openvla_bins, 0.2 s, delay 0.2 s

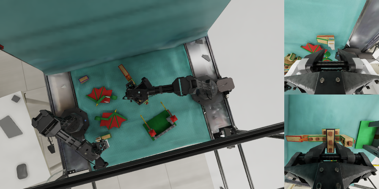R -24 -10 1362, 21 -3 98, 55 83 -10, 31. L -285 310 1350, -9 -12 99, -95 31 -5, 49. Camera 1495, 1 -12 -99

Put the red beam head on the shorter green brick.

128 129 133 130 132 125 0 128 128 128 128 128 128 192
